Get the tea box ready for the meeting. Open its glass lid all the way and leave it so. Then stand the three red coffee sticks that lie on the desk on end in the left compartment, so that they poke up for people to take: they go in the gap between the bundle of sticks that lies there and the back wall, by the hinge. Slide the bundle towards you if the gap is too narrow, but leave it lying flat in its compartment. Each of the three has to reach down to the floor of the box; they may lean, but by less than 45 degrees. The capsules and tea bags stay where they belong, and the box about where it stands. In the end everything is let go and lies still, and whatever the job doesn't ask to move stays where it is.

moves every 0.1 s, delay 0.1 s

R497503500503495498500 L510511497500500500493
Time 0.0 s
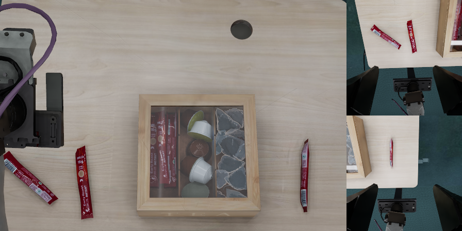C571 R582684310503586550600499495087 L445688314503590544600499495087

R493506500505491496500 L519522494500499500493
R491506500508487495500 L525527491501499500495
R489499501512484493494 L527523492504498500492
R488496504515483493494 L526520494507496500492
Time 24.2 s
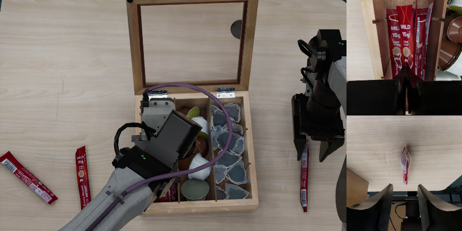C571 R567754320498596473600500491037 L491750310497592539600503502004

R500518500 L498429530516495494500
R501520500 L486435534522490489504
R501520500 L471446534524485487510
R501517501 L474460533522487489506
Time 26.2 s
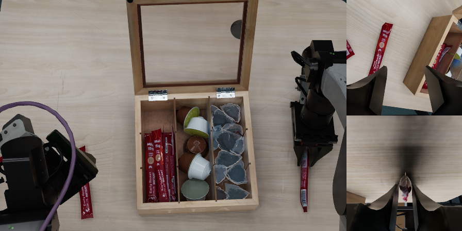C571 R568763319498596473600499492019 L456731310505575566576454546060

R499502502501500501494 L476457535525492502500
R499502502501500501494 L475457534525492503500
R499502502501500501494 L475457534525492504500
R499502502501500501495 L477458533524492505500
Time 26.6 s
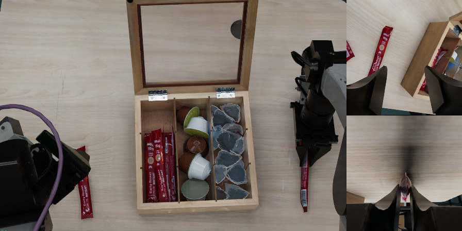C571 R568763319499596473600499492013 L454730311505573569573450547060

R499502502501500501495 L479459532524493506500
R499502502501501501495 L480460532523494506500
R499502502501501501495 L480460532523494507500
R499502502501501501507 L480460532522494507500
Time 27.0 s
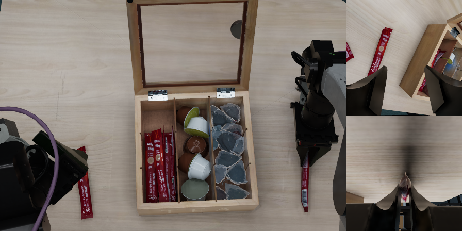C571 R568763319499596473600499493012 L453730311506572570571448547060

R499502502 L480460532522494507500
R499502502 L481462530521495507500
R499502502 L484465528519496507500
R499502502 L488470525516497506500
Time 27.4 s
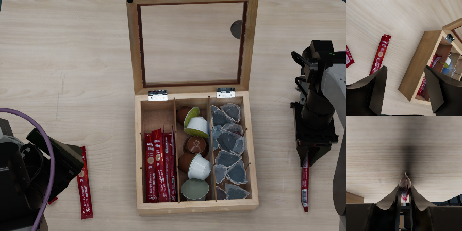C571 R568763319499596473600499493012 L451726313502566575571446546060

R499502502 L491474522514498505500
R499502502 L494477518511499504500
R499502502 L496482514509500503500
R499502502 L498487510506500502500
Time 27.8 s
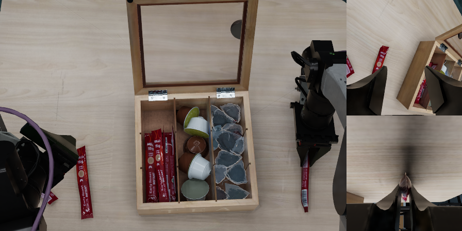C571 R568763319499596473600499493012 L448721317498560580572446542060

R499502502 L500494505503500501500
R499502502 L501498502
R499502502
R499502502
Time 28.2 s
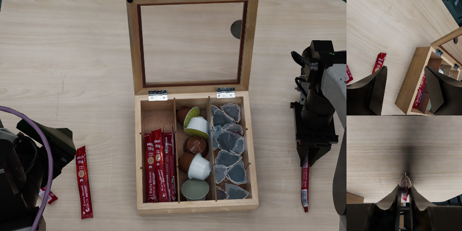C571 R568763319499596473600499493012 L448719319496557582573445541060

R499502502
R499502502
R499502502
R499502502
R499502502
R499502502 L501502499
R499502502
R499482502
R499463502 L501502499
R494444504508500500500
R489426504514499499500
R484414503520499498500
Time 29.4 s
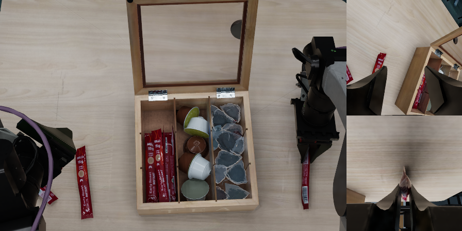C571 R567758322499598478600499493012 L448719319497557582573445541060

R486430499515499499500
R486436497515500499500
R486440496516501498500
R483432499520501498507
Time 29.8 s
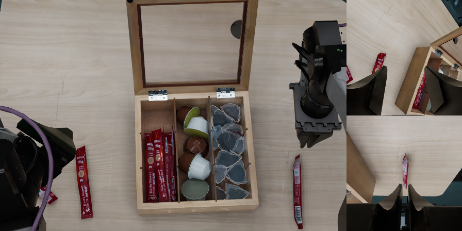C571 R562741324499600497600500497009 L448719319497557582573445541060

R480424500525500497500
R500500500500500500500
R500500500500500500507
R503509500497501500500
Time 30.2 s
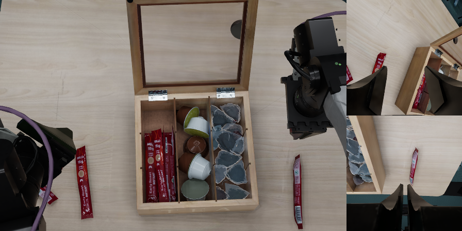C571 R557733324500600508600500501005 L448719319497557582573445541060

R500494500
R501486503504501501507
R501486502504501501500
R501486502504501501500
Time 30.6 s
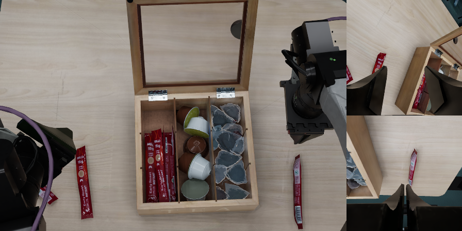C571 R558735324500600505600500501001 L448719319497557582573445541060

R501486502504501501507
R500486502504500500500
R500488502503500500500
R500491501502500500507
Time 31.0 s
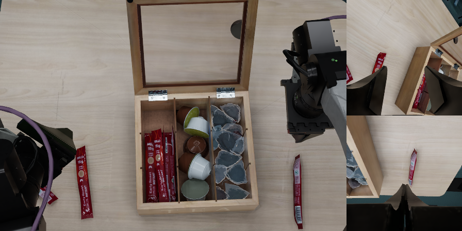C571 R558732325500600509600500501000 L448719319497557582573445541060

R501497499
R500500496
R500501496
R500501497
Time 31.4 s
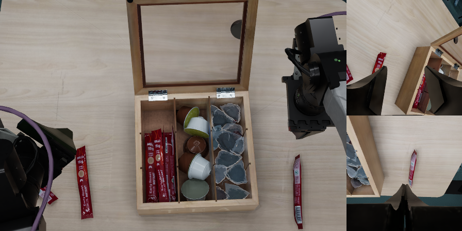C571 R558731325500600510600500501000 L448720319497557582573445541060

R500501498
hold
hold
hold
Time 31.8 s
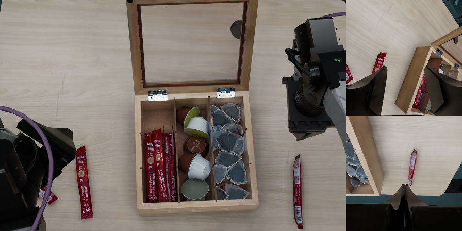C571 R558731324500600509600500501000 L448720319497557582573445541060

hold
R503514493493501500514
R506527485487502501512
R506529484486502501508
R508540479481503501512
R507543477479502501512
